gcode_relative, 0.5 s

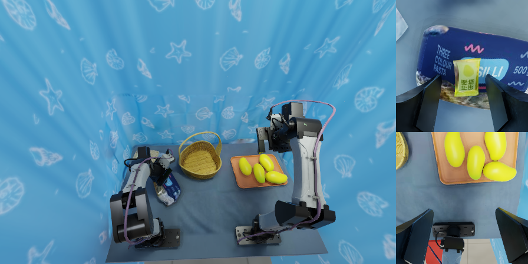R 269 -270 318, 46 0 -89, 1 -100 1, 87. L 274 234 74, 35 -39 -85, -74 -67 0, 59. Camera -122 57 893, 66 -2 -75, -3 -100 1

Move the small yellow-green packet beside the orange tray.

T2 G91 G1 X1.7 Y0.0 Z-0.8 A0.3 B-0.7 C-0.1 S16.0
